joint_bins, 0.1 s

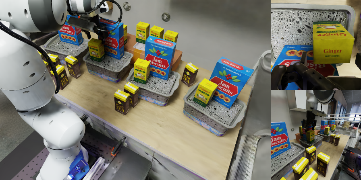R joints -5 -3 31 -126 -2 131 22, 504 235 206, 14 2 -99, -8 100 1, 88. Camera -161 -398 790, 59 34 -73, 52 -85 2

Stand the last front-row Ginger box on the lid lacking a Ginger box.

128 127 128 138 126 116 133 254
